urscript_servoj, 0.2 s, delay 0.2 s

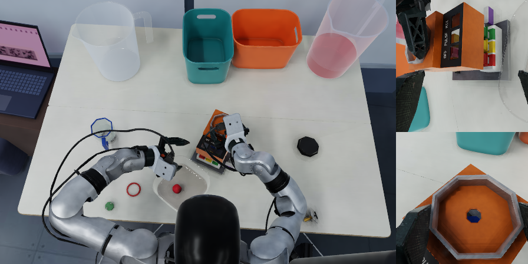R joints -59 -40 28 -12 87 54 -47, 386 -51 149, 81 32 -50, 37 -93 1, 72. L joints -76 85 -79 -14 -22 -25 -23, 281 69 156, 29 -80 -53, -64 25 -73, 80. Camera -16 21 990, 41 1 -91, 5 -100 1
servoj([-1.0245, -0.6923, 0.4907, -0.2023, 1.5207, 0.9347, -0.8178]) # right
rq_move(32) # right
servoj([-1.3205, 1.4908, -1.3771, -0.2382, -0.3878, -0.4345, -0.4037]) # left
rq_move(7) # left

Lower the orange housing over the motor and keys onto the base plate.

servoj([-1.0204, -0.6830, 0.5005, -0.1935, 1.5110, 0.9302, -0.8099]) # right
rq_move(81) # right
rq_move(2) # left
